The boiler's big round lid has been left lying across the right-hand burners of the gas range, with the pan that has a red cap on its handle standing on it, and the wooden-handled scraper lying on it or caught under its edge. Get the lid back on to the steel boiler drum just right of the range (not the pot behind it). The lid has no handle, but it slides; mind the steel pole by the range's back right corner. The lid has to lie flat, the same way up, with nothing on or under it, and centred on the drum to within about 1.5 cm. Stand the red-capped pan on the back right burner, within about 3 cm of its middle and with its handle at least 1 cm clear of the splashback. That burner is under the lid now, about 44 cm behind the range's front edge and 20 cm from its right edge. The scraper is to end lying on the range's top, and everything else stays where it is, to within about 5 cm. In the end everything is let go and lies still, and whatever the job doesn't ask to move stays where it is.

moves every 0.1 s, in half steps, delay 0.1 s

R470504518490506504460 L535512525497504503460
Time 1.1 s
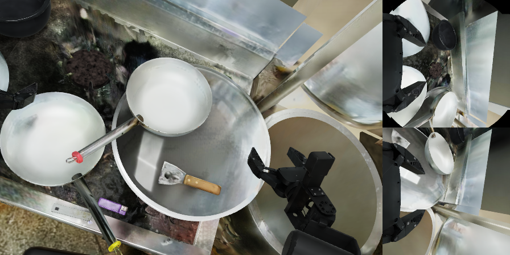C563 R609678316493555583600499509108e589673198 L451681347538556574589500455108e421672231

R443506536480510507460 L567524550494510505460
R419496554491504508460 L588528562491514505460
R452488536488506505462 L551516538495508504460
R451502526477510507478e608434560 L551514538497508503460
R443502536467516507488e614422595 L567524553494510505460
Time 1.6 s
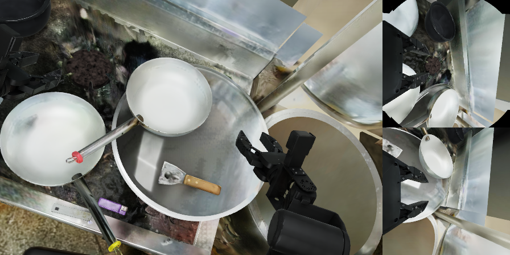C563 R596681324494562579600504505055e587672211 L466687357541561568585500448048e426670245

R430494542458522510500e590418631 L586526563492512507460
R416482543454526514500e575412649 L587524565494512505466
R402474545448528516500e563404659 L587524565494512505478
R401474548449526515500e553402653 L586526563492512507493
R407482546446526514500e540404648 L587524565492514507500
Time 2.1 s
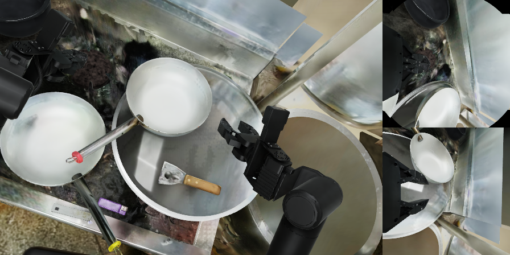C563 R583685334495570571600509498051e593666223 L487695373544568558580500439000e435664263

R427510541451524511500e528418621 L587524565494514505500
R449536536459518504500e516436592 L585526564494512505500
R479532521477510498500e505464549 L551514538495506504500
R495510507495502497500 L516500513e506480519
Le491492505
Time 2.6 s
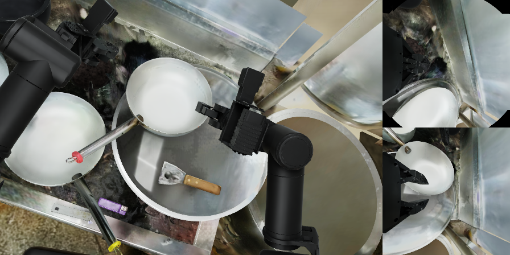C563 R572688341498583556598512486051e596656239 L503699384547572552575499433000e446655276

L496502501
hold
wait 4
R504518520
R506536540501500502500
R502538536
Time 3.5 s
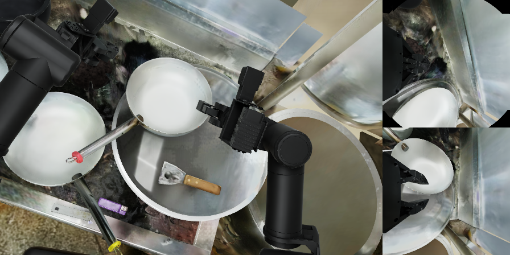C563 R573692346498583556598512485051e596655240 L503700384546572552575500433000e445654277

R497532524
R494530521
R494532521
R495518512
R497506503
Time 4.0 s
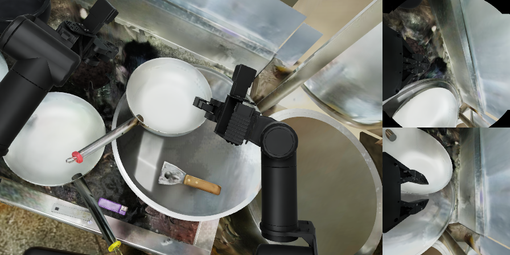C563 R573699350498583556598512485051e595654242 L503700384546572552575500433000e445654277

hold
hold
hold
R498500501501500502460
R498500501500500500460
R500500500500500500460
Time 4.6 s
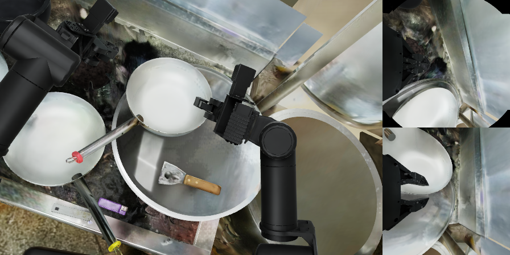C563 R572699351498583556598512485017e595654242 L503700384546572552575500433000e445654277

R500500500500500500476
R503500500500500500490
hold
hold
hold
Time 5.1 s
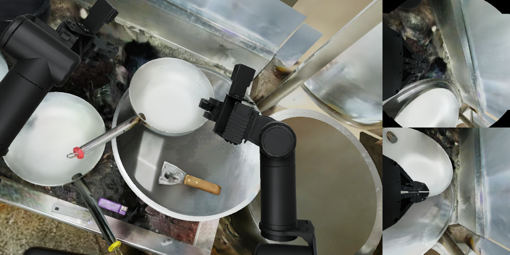C563 R572699351497583556598513486004e595654242 L503700384546572552575500433000e445654277

R516478494
R528454489
R545446488
R550446491505500503497
R572462483507500505497
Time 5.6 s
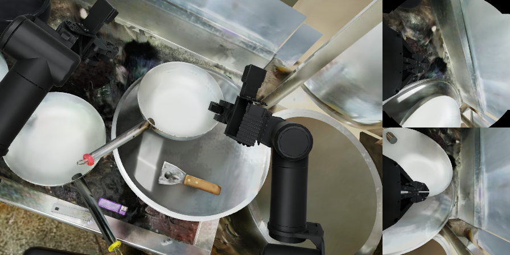C563 R581693346499584554598511486004e601652240 L503700384546572552575500433000e444654277

R587478475507500508497e570476453 Le488494505
R594488469505502506497e574470444 Le485492505
R594488469505502503497 L496500501
R590488470504500505497
R593486470504502505497
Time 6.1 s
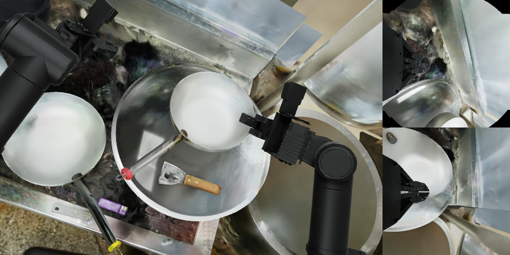C563 R604691338495582556598515487004e615645228 L502700384546572552575501434000e445653278

R596486470505502506497 L540496500
R594490469504502505497e549456447 L574494500
R596490470504502505497e545452451 L585506503
R594490472 L567522511
R580492473 L544538517e530474519
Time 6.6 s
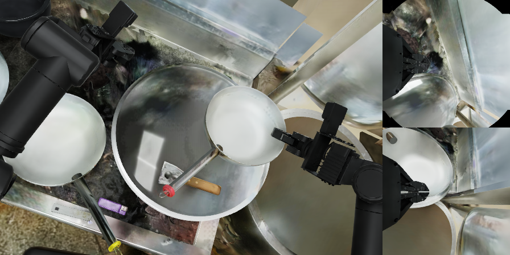C563 R631691328493582557597518486004e626635217 L518702386547571552575500433000e454650280

R568488481 L534544521e525470520
R564488485 L519552528
R562492483 L524556527
R536492493 L515534514
R508492503 L500510503
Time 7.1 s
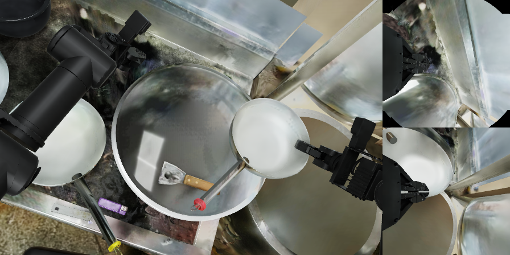C563 R645691322494582557597517485004e630630212 L524713390546572552574500433000e462644283

R491490511505498503497 L498498504
R491488511505498503497
R492488509
R492486512
R494488511
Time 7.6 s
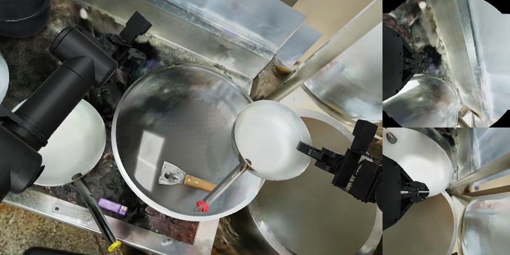C563 R645691323493581558597518486004e630629211 L524712391546572552575500433000e463643284

R494490508
R495496504
hold
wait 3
L503522497
L509546498
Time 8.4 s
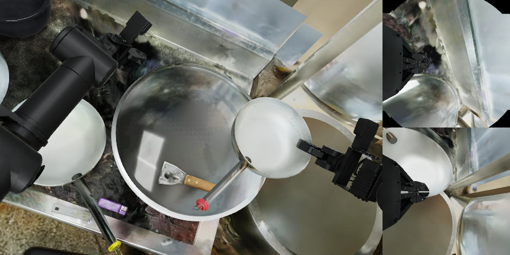C563 R644690324492581559597519486004e630629211 L524715391546571553575500434000e464643284

L515552487
L518540482
L524520476
L528510468
L540504455
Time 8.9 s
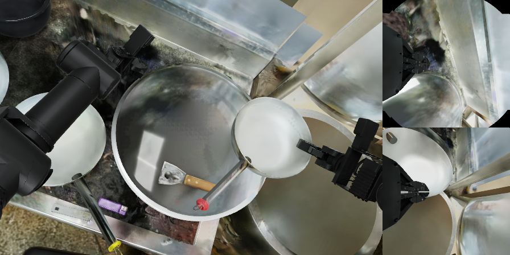C563 R644690324492581559597519486004e630629211 L529721387545572553575501434000e466644283

L547506441
L545510448495504497500e484522487
L544514444495506497500e484516490
L537516442498506504500
L538518440496504501500
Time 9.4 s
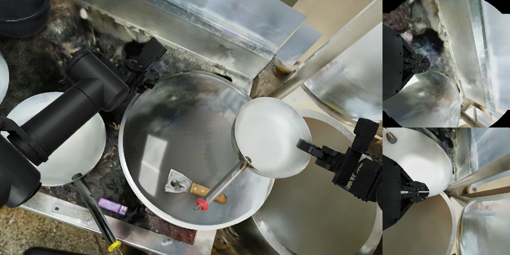C563 R644690324493581559597519486004e630629211 L537718379546570555575502434000e462650279

L548524430493506501500
L554526419492508499500
L551528422492508499500e500514487
L500500500500500500500
L500500500500500500500
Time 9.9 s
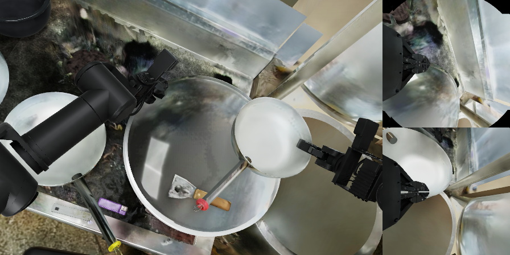C563 R644690324493581559597519486004e630629211 L546717372549569554573501432000e462653277

L484508503
L506504489
L505500496
L503500497
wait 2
L490494506497498500500
L478488514496498498500
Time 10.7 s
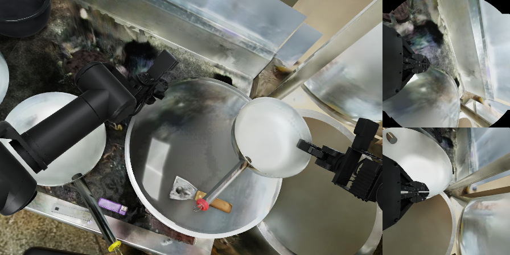C563 R644690324493581559597519486004e630629211 L543718372546570554575502434000e461652277

L465492512486492493500
L457502505478484493500
L457506503474482491500
L460504503475482492500e489476520
L476500505485488495500e487478519
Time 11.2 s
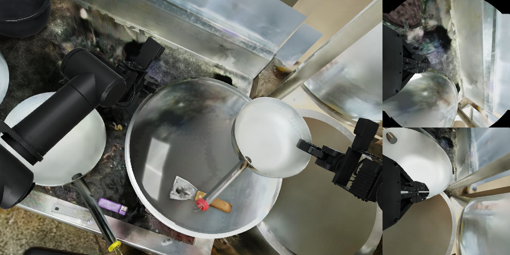C563 R644690324493581559597519486004e630629211 L535718372546576545581483444000e459650280

L475506508490492498500
L480512501490492498500
L483510502492494499500
L494508502
L500508503
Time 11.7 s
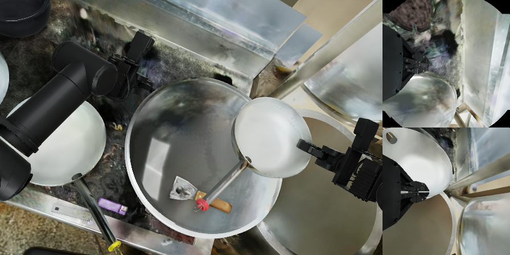C563 R644690324493581559597519486004e630629211 L531720372545579542584479450000e459647282

L501512502
L501510502e492494507
L500510500e491492508
L488512508
L491508505
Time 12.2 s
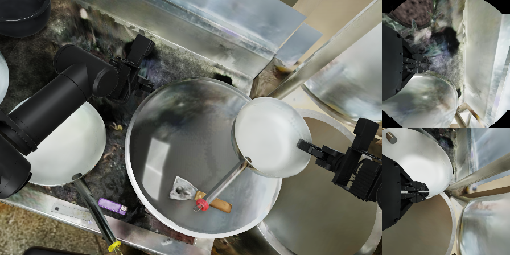C563 R644690324493581559597519486004e630629211 L532723372545579542584478450000e459646283

L494506502
L496504501
L494504500
L494506500
L494504500
L496504501
L496504501
L496504501
L496504498
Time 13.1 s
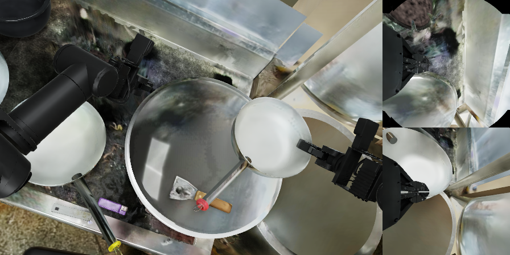C563 R644690324493581559597519486004e630629211 L532723373545579542584479450000e459646283

L496504498
L497504500
L497504500
L497504500
L496504498
L497504497
L497504497
L499502498
L497502500
L503500492
L511498485
L523498478
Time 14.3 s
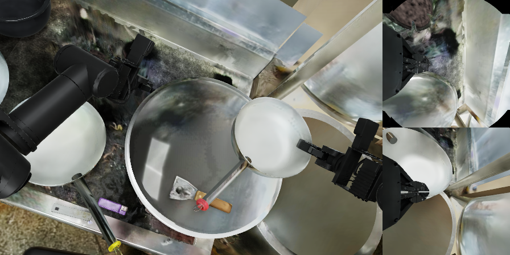C563 R644690324493581559597519486004e630629211 L532723372544579543584480450000e459647282

L533498471
L542498463
L552498456498502494500
L568498441496504493500e505514488
L576498435496504495500e508514488
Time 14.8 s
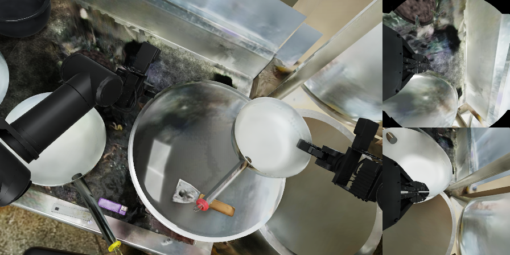C563 R644690324493581559597519486004e630629211 L538723366543579544585480452000e459650279

L573498434497506497500
L573498437497504497500
L577498433496504495500
L577498431498504494500
L573498432498504494500
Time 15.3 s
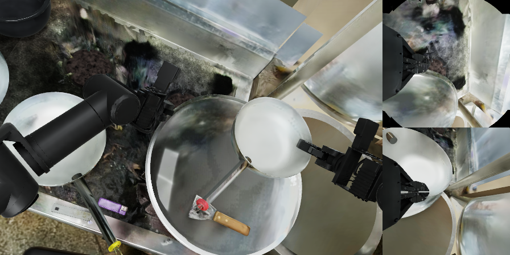C563 R644690324493581559597519486004e630629211 L552723354543579544585481451000e463654276

L572498433496504495500e519506489
L573498432496504495500e522500495
L570498437497506497500
L549498455
L500500500500500500500
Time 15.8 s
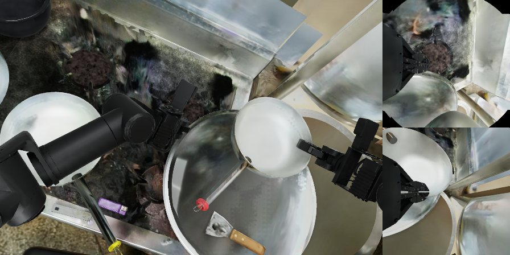C563 R644690324493581559597519486004e630629211 L562723345543579544585480452000e466656273

L500500500500500500500
L492500507
hold
hold
hold
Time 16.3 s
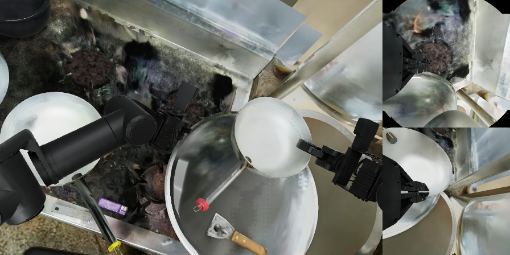C563 R644690324493581559597519486004e630629211 L562723344544579543585480451000e466655274

L503496497499502498500
L505492496497506497500
L512492490497506497500
L521492485
L530492480e507490508
L536492474e507490508
L534492476
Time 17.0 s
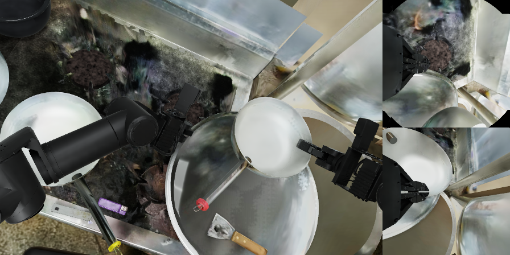C563 R644690324493581559597519486004e630629211 L565723342544579543585480451000e467654274

L539492472
L541492468
L538492470
L530492477
L524492482
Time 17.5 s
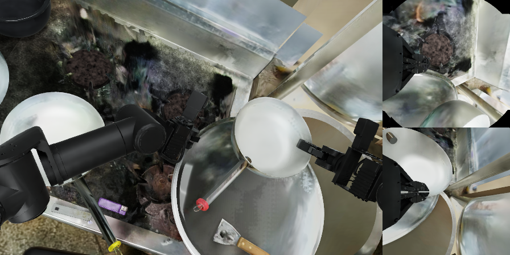C563 R644690324493581559597519486004e630629211 L569723337544579543585480451000e469653275

L523492483
L524492482
L527492479
L528492481
L524492482
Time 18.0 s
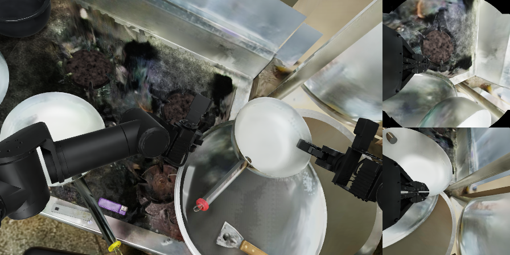C563 R644690324493581559597519486004e630629211 L572723336544579543585479451000e469652276

L516492488
L515492490
L515492490
L515492490
L515492490
L515492490
L515492490
L515492490
L515492490
L515492490
L515492490
L515492490
L513492491
L513492491
L513492491
L510494494
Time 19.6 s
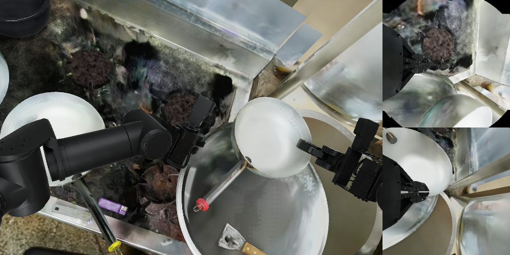C563 R644690324493581559597519486004e630629211 L573723335544579542584479450000e470650277

L509494495
L507494496
L506494498
L503496500
hold
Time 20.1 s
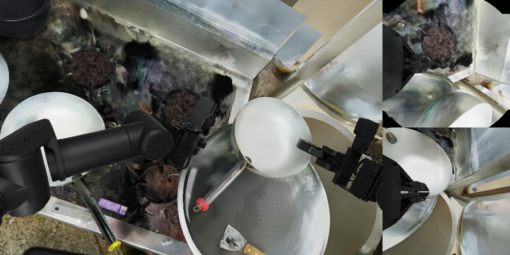C563 R644690324493581559597519486004e630629211 L574722334545579542584479450000e466651277

hold
L472478514
L443458526
R488500508 L404454530507500502500
R475500514 L382456522513502502500
R451504523 L377464508513504502500
R438506532 L379464507511504504500
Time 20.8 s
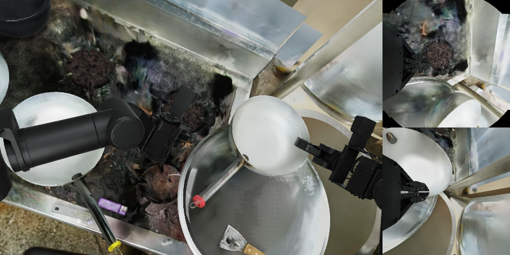C563 R640690326494581559597518485004e629632214 L554711335548576543581480445000e447650279

R423510543 L377460508510502502500
R416514546503498503497 L377458511511502501500
R409516547 L377460508513504502500
R411516547 L379462507511504504500
R411512550 L377460508511502504500e398470458
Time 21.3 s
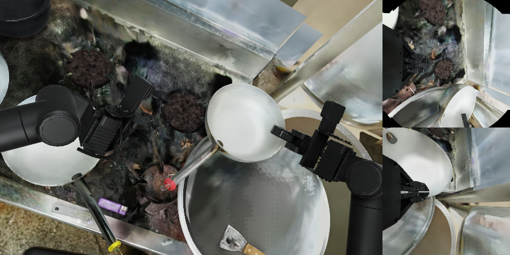C563 R621695337493580559597519486004e622640223 L526701335550573547578485440000e418645274

R413512549501498504497 L377460511513502502500e402466450
R413514549 L377460508513502502500
R413516549 L375460508511502504500
R417518548503500503497 L376458509511502504500
R423518543 L376458512514500504500
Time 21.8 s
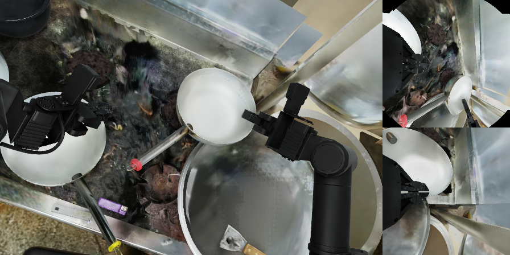C563 R601699349491580560597521486004e612646233 L497691334552569550575491435000e395631261

R441526532 L376458509514502504500
R451534526 L376460506511502504500
R468540517 L373460509511500504500
R474540512 L375460508512502505500
R487532506 L419478507508500506500
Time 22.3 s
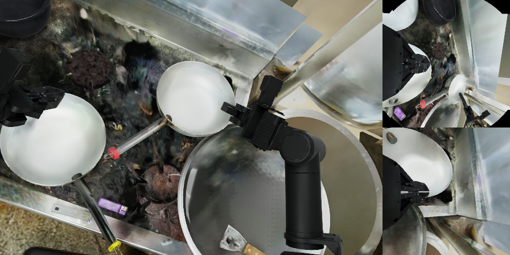C563 R590708355491579560597521486004e605650238 L467679335554564555572498431000e380611246

R493526501 L466496506
R496514498 L493502504
R496508498 L491500505
R496508495 L490500506
R496508495 L491498508
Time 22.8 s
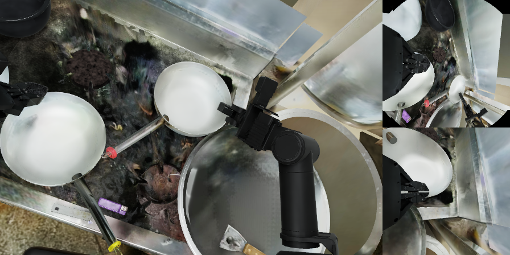C563 R590709356491579561597522486004e604651239 L466680335553564555573499431000e378605242

R496508495 L492498507
R496508495 L493498504
R498508494 L495498504
R499506496
R499506496
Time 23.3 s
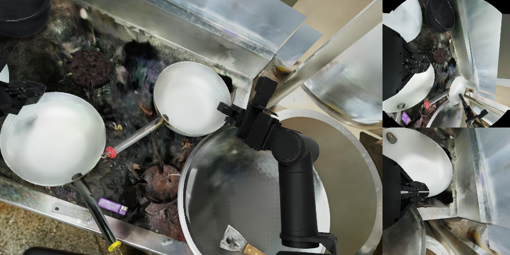C563 R590709356491579561597522486004e604651239 L465679335552564556573500432000e378605242

R499506496
R499506496
R499506496
R499506496
R499506496
R500504497
R500504497
R500504497
R500504497
R500504497
R500504497
R500504497
R500504497
R500504497
R500504497500498500540
R500504497500498500540
R507498502500502500540
R508486509503502500526
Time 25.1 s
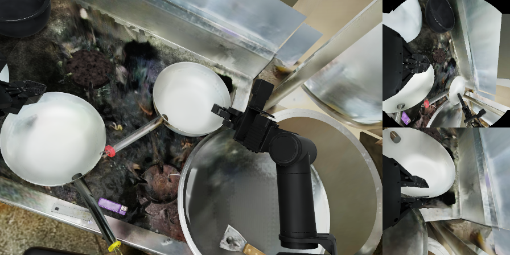C563 R589712354490580559597521487040e604651238 L465679335552564556573500432000e378605242

R502486509503500500514
R500490506503500500506
R501494504
R501498502
R500500500
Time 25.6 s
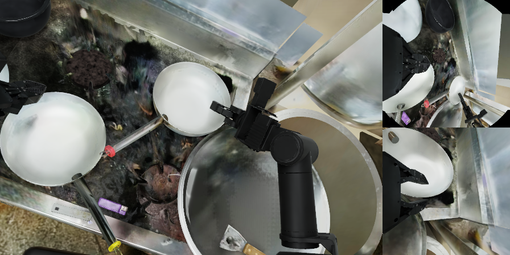C563 R589710355490579560597522487053e604651237 L465679335552564556573500432000e378605242

hold
R504474480
R506448461
R512440450500496500500
R512448447500492497500
R517464440496482490500
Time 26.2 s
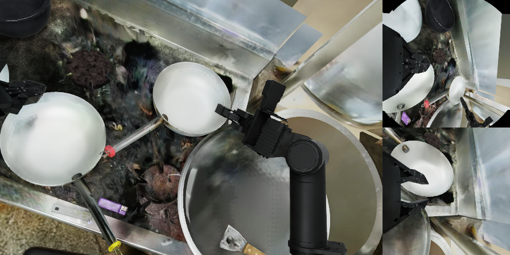C563 R591699346489579560597521489053e610650232 L465679335552564556573500432000e378605242

R513478433494472484500
R517484430496468483500
R515486429494466484500
R520490428491466481500
R518490429493466480500
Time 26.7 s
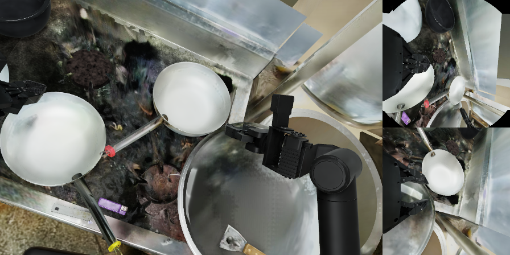C563 R595694329484584552598508516053e621641222 L465679335552564556573500432000e378605242

R517490425494466481500e556428449
R520494416493466482500e555418442
R527498403491466481500
R525500394490466482500
R525506386488466484500
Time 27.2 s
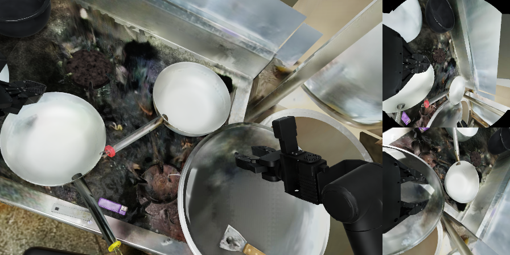C563 R600691305482589542588495548053e633618206 L465679335552564556573500432000e378605242

R526510383488468484500
R526512380487468485500
R526514377486466483500
R530512379486468483500
R526512377487468485500
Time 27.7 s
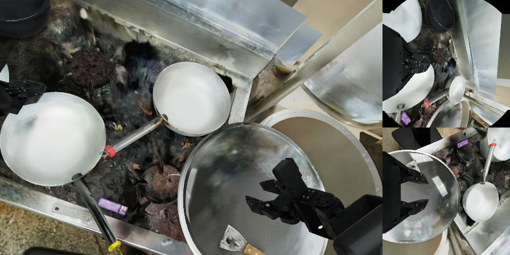C563 R605692280483594530570490570053e634592192 L465679335552564556573500432000e378605242

R529512380487468485500
R526514377484468485500
R524522390488476489500
R522530399491482492500
R521546414493492495500
